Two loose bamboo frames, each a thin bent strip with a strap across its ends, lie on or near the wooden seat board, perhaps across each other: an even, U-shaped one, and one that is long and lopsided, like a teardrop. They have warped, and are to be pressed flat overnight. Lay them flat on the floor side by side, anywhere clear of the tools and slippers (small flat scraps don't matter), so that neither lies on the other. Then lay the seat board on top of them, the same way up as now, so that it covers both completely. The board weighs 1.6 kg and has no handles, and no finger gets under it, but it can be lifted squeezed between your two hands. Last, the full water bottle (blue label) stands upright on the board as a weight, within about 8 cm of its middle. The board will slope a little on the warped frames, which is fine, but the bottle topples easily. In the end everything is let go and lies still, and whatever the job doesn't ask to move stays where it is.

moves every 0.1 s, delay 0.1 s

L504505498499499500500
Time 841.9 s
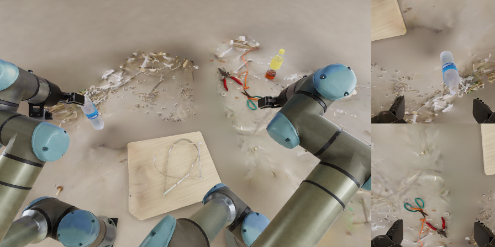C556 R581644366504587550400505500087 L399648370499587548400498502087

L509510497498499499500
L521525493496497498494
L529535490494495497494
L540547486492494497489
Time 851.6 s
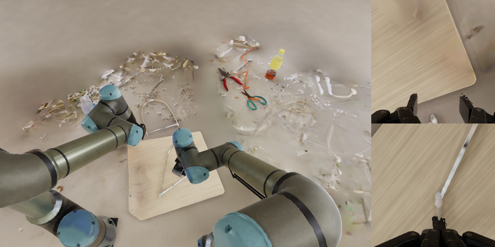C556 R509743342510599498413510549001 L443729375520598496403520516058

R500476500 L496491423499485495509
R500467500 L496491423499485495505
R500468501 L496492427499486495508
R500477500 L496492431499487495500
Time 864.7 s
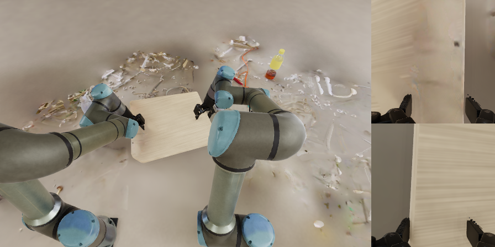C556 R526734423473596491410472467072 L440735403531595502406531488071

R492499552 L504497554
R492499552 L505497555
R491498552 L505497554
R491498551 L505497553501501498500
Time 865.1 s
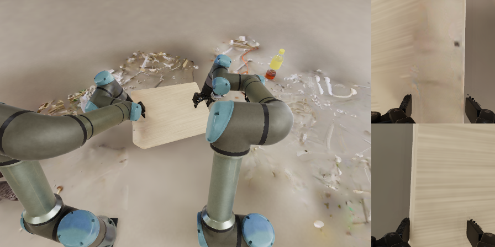C556 R525733440474596491410472467072 L439735420531595502406531488071

R491504542501499500500 L505502544
R492510534 L506507535
R493512517 L507510519
R492510508 L507508509
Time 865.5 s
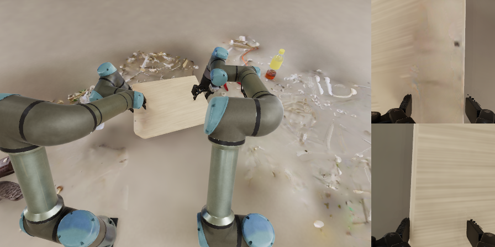C556 R524736453475596492410474467072 L438738433531595502406531488071

R494509500 L506507502
R495509499 L505507501
R499509500 L501507500500500499500
R503508500499500500500 L497507498
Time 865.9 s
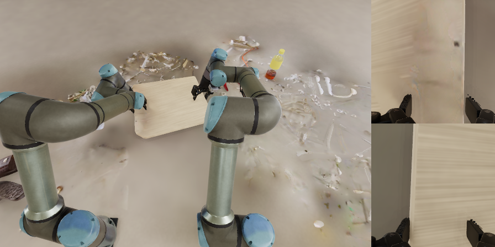C556 R524739453475596492410473466072 L438741433531595502406532488071

R506505501 L495505498
R508502502 L493503498
R506500502 L495501499
R503500502 L498501499
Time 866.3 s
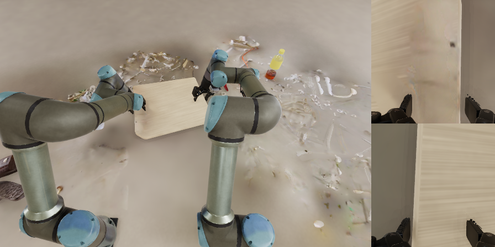C556 R526741454475596491410473467072 L436742433532595503406532488070

hold
hold
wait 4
R501493500 L500492500
R502485500 L500485500
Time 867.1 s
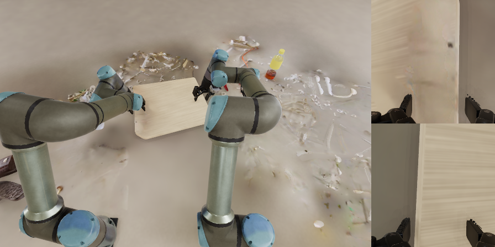C556 R526740454475596491410473467072 L436742433532595502406532488070

R509465497 L500464500
R515449494 L500448501
R529443481 L500431501
R538448471 L500426501
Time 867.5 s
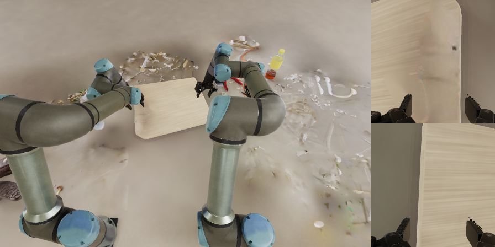C556 R531726452475596491410473467072 L436727432532595502406532488070

R546455460 L499423500500500501500
R547459458 L497423500
R549462456 L488426496500500502500
R549463456 L479428493500500503500
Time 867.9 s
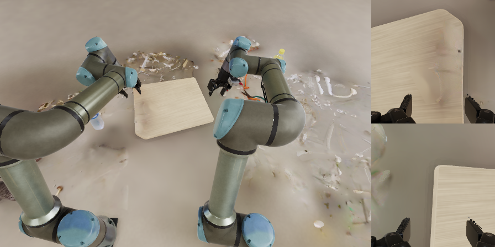C556 R549711437475596491410473467072 L436700432531595501406531488070

R546465459 L462440486500500506500
R542467462 L451448483500500508500
R530476472 L438467477500500511500
R520484480 L433478476500500512500
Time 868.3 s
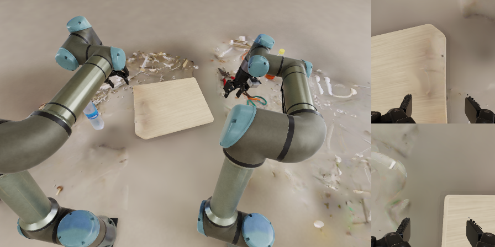C556 R565700424475596491410473467072 L420681426522597501403522488070

R508493491 L429493474500500512500
R504496496 L429498474500500511500
L433502475500500511495
L438501476500500511495
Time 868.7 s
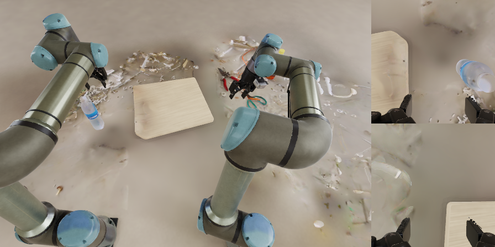C556 R567698422475596491410473467072 L395680416508600500401508488070

L455501483499500508495
L469500488499500505500
L487500495
L494499497
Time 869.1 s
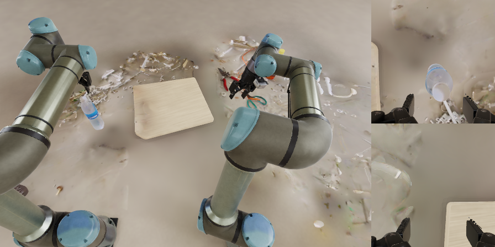C556 R567698422475596491410473467072 L382680411500600499401500488065

hold
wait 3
L499508500
L499517501
L499529502501500500493
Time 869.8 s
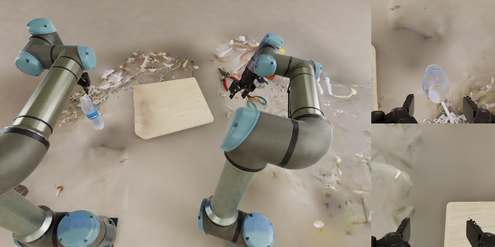C556 R567698422475596491410473467072 L382684411500600500401500488065

L499537502500500500493
L499535501500500500489
L500528500500500500495
L500515500500500500495
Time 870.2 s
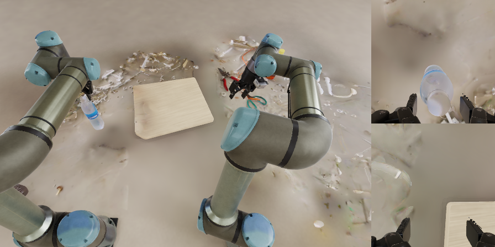C556 R567698422475596491410473467072 L382695411500600500401500488054

L500509500
L500503501500500500460
L500502501500500500460
L500501501500500500460
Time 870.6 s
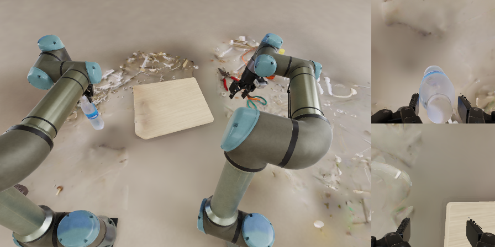C556 R567698422475596491410473467072 L382696411500600500401500488038

L500500501500500500461
L500500501500500500467
L500500501500500500467
L500495501500500500467
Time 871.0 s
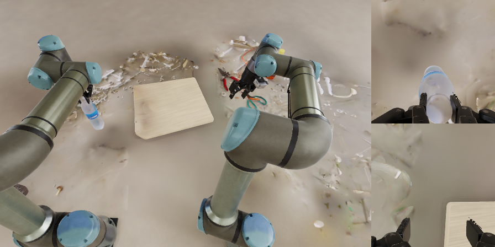C556 R567698422475596491410473467072 L382696411500600500401500488032

L500490500
L500474500
L500462500
L500453501
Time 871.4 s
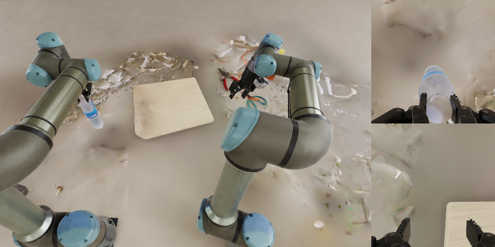C556 R567698422475596491410473467072 L382687411500600499401500488032

L500454500
L500465500
L500475500
L500489500
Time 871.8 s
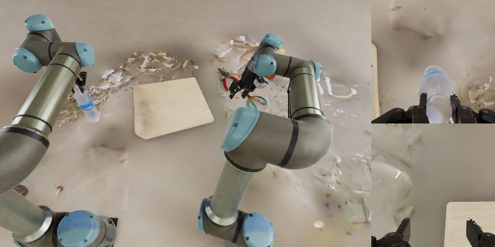C556 R567698422475596491410473467072 L382676411500600499401500488032

L500494501
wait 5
L505499502
L511499503
L526499508
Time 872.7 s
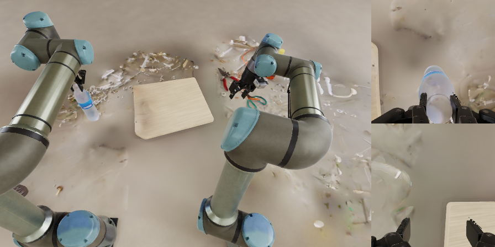C556 R567698422475596491410473467072 L383675412500600500401500488032

L536499512
L553499518
L561500521
L570501523500500499490
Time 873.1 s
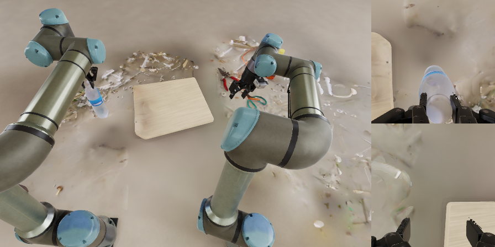C556 R567698422475596491410473467072 L400674418500600500401500488032

L570501523
L571501523
L571500524
L571501523
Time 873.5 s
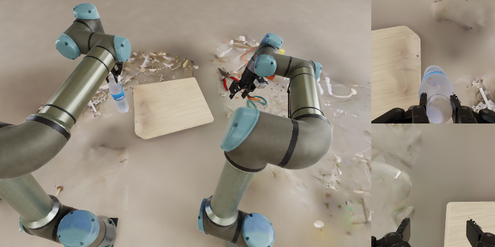C556 R567698422475596491410473467072 L425674427501600500401501488032

L571501523500500499490
L570501523
L570500523
L571500523
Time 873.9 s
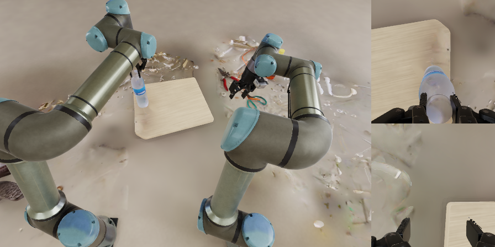C556 R567698422475596491410473467072 L450674436502600501401502488032

L571501523
L566506522
L561512520
L538522512
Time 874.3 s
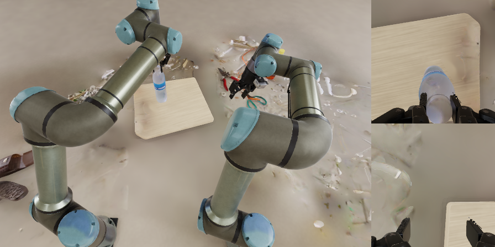C556 R567698422475596491410473467072 L474675445502600501401502488032

L518529505
L501527500
L500517500
L500508499
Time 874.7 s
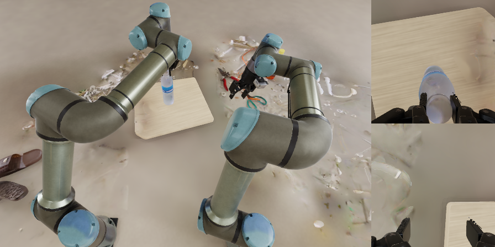C556 R567698422475596491410473467072 L478684446502600500401502488032

L500505499
L500502499500500499529
L500501499500500499529
L500501499500500500529
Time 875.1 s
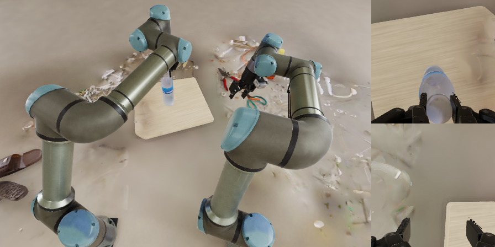C556 R567698422475596491410473467072 L478685446502600501401502488038

L500501499500500500522
L500501500500500500510
L500501499
L500500500
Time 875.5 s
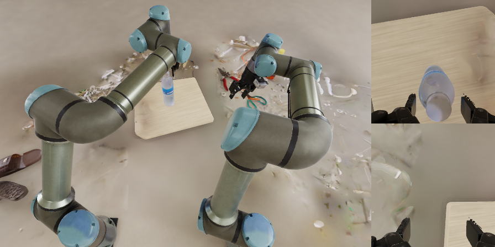C556 R567698422475596491410473467072 L478685446502600501401503488061

hold
L500493500
L500486500
L497466498
L494451495
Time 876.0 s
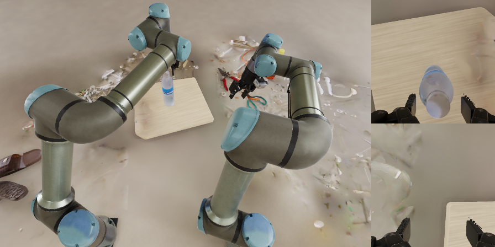C556 R567698422475596491410473467072 L478677445502600501401503488061

L477453479
L462464464
L448480452
L446485451
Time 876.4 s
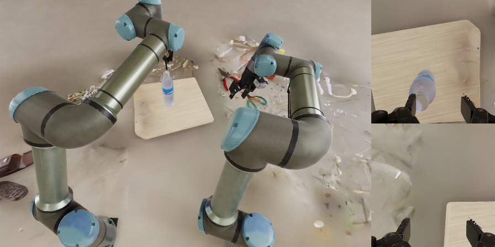C556 R567698422475596491410473467072 L467666435502600501401502488061

L448491453
L452492455
L467495468
L477497478
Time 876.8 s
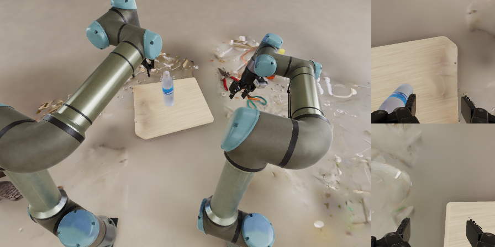C556 R567698422475596491410473467072 L450663419502600501401502488061

L491499492
L495500496
hold
hold
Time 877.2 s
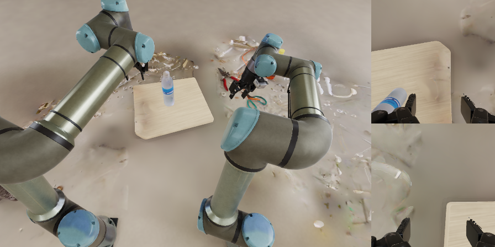C556 R567698422475596491410473467072 L448662417502600501401503488061

hold
hold
hold
hold
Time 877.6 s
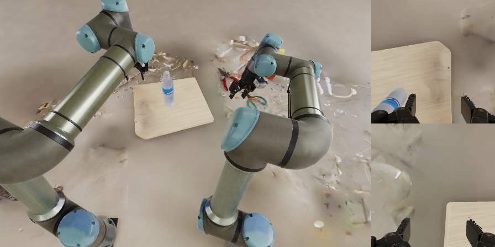C556 R567698422475596491410473467072 L448662416502600501401503488061

hold
hold
hold
hold
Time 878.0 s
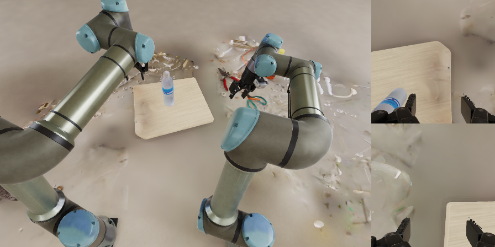C556 R567698422475596491410473467072 L448662416502600501401503488061

hold
hold
hold
hold
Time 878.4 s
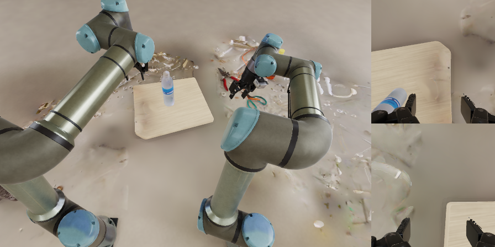C556 R567698422475596491410473467072 L448662416502600501401503488061

done
